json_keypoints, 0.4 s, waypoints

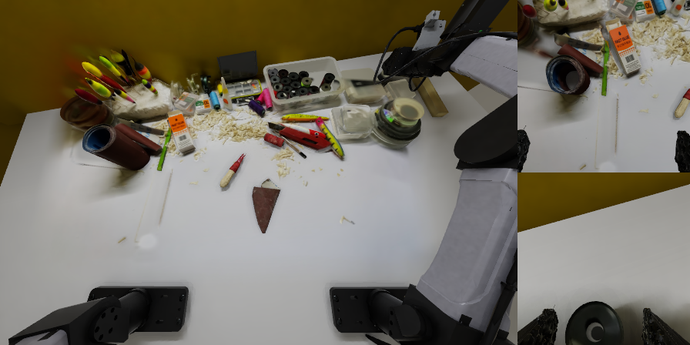R 674 -458 46, 78 -10 -62, -13 -99 -1, 55. L 275 293 319, 48 0 -88, 0 -100 0, 94. Camera 158 0 396, 34 0 -94, 0 -100 0
{"right": {"points": [580.2, -446.6, 120.5, 678.8, -420.9, 46.7, 669.1, -495.5, 46.1]}, "left": {"points": [217.0, 292.9, 423.9, 275.2, 235.7, 319.1, 274.6, 349.7, 318.5]}}

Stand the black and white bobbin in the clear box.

{"right": {"points": [581.2, -445.8, 120.6, 679.6, -418.5, 47.0, 670.4, -494.1, 46.0]}, "left": {"points": [216.9, 292.9, 424.0, 275.1, 235.6, 319.1, 274.6, 349.6, 318.6]}}
